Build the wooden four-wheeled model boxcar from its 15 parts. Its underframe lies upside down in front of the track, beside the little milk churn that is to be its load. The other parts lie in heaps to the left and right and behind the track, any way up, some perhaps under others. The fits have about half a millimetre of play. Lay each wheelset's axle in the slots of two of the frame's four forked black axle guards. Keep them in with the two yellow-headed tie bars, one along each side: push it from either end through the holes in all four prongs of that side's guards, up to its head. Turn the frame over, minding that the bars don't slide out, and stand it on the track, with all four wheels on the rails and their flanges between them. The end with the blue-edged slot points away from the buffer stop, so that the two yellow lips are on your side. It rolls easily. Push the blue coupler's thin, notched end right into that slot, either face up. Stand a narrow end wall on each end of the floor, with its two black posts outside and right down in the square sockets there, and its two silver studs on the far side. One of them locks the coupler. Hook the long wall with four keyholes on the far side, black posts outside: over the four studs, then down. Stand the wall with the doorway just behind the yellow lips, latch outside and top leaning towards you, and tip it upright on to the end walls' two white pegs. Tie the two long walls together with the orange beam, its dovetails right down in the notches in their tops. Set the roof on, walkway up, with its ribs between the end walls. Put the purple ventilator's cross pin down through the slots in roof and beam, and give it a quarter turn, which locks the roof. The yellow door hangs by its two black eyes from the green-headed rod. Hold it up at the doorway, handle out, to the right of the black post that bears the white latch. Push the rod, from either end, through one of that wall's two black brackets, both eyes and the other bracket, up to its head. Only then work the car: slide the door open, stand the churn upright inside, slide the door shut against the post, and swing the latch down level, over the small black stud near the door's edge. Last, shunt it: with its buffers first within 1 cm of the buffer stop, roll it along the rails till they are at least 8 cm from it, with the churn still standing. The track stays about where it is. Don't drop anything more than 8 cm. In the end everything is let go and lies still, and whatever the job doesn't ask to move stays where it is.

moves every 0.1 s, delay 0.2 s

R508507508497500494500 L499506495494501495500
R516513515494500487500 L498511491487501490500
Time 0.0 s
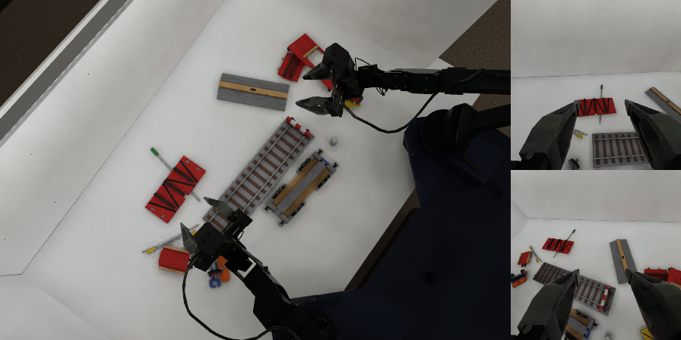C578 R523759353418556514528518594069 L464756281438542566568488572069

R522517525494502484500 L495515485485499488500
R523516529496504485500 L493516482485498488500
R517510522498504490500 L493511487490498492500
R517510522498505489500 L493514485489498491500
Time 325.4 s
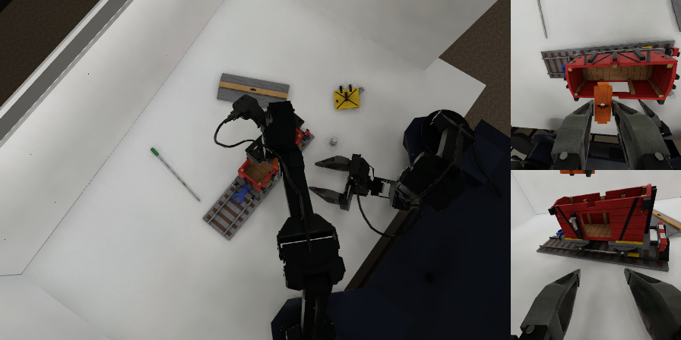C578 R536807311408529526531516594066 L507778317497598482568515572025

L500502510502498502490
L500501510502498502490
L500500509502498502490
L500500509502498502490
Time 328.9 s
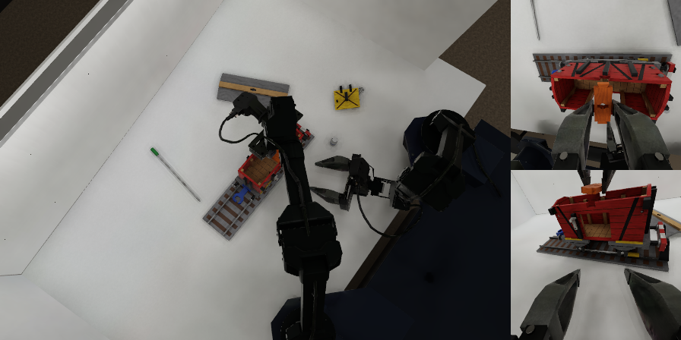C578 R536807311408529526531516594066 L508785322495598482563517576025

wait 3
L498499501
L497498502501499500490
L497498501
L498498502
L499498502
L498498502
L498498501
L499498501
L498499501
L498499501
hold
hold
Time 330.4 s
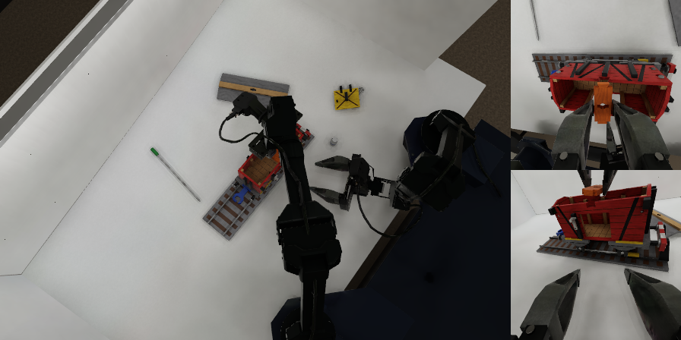C578 R536807311408529526531516594066 L508785322495598482563517576025

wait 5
L501502499
L501504499
L501505499
L501506498
L500505498
L499504499
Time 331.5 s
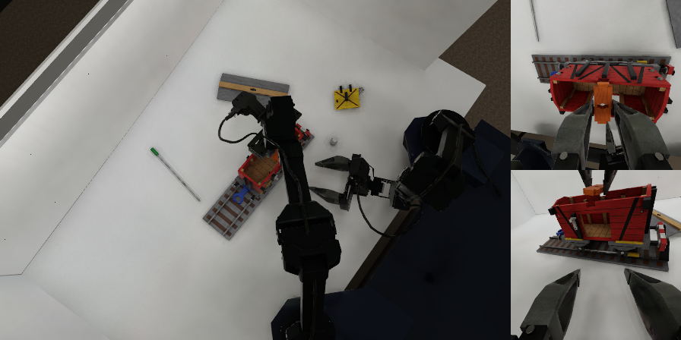C578 R536807311408529526531516594066 L507786323495598483562516577025

L500503499499500501490
L500502499500500502490
L501502499502501503490
L502503499503501505490
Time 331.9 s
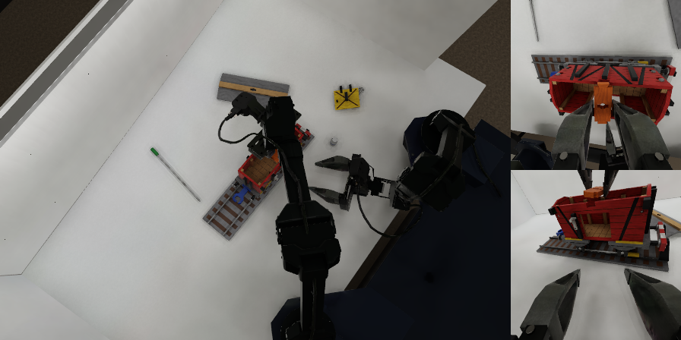C578 R536807311408529526531516594066 L507786323495598483562517577025

L502502499504501505490
L504500499503501504490
L504500499
L504499500
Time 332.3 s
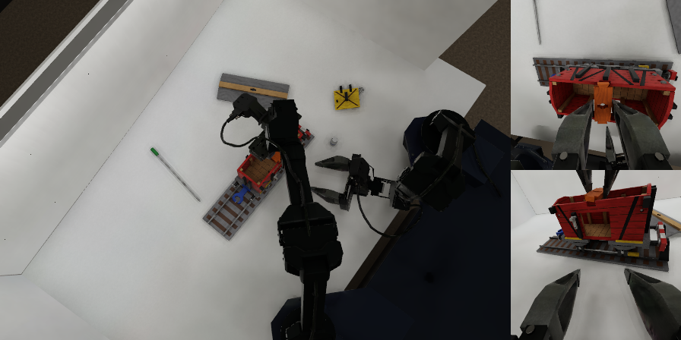C578 R536807311408529526531516594066 L506787323490598486561517578025

L503499500504501498490
L502500500507501495490
L502501499510501492490
L500499499513500490490
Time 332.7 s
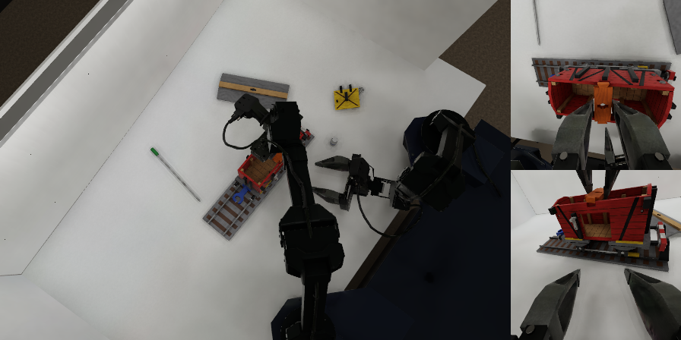C578 R536807311408529526531516594066 L507788323491599489561514578025

L501500499510501492490
L501501499506500495490
L501502498503501498490
L501503498
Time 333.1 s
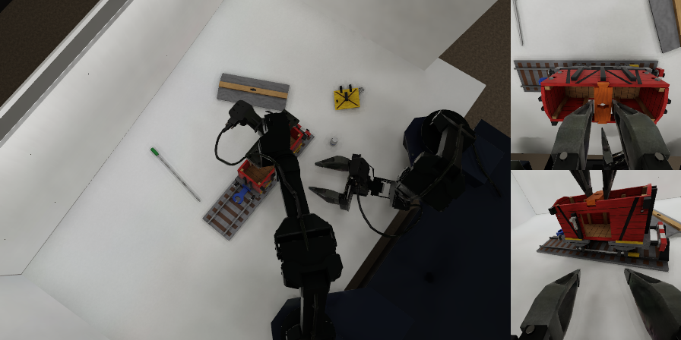C578 R536807311408529526531516594066 L507789323500600500562500579025

L501502499
L501501498
L501501498
L501501498
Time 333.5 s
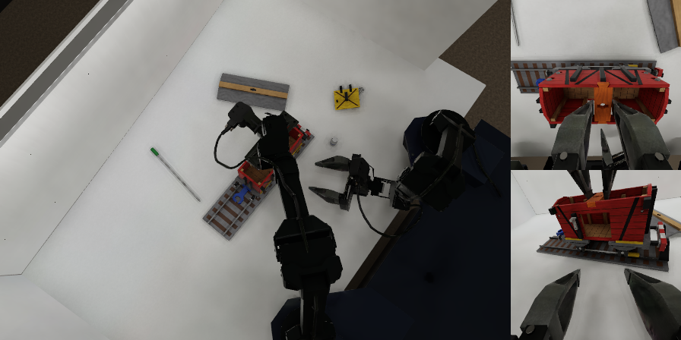C578 R536807311408529526531516594066 L507789323500600502562498579025

hold
L501501498
L501502498
hold
hold
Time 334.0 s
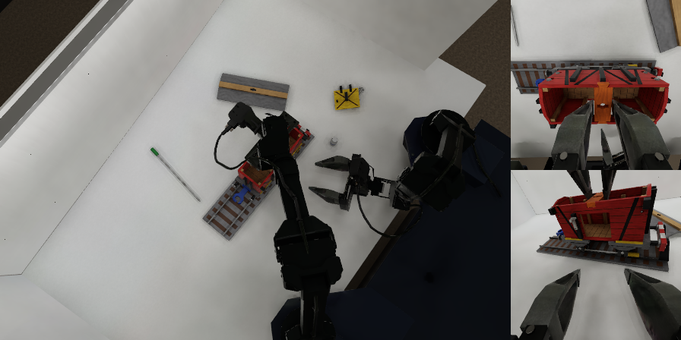C578 R536807311408529526531516594066 L507789323501600502562498578025

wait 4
L500501499499500500514
L500501499499500500510
L501501500499500500508
hold
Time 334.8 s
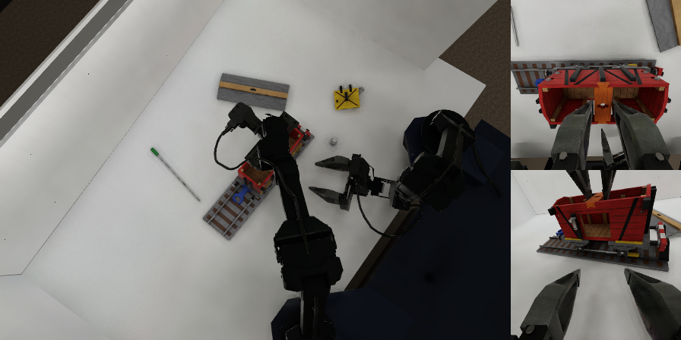C578 R536807311408529526531516594066 L507789322501600502562498578030

hold
L500498502
L500498502
L500498502
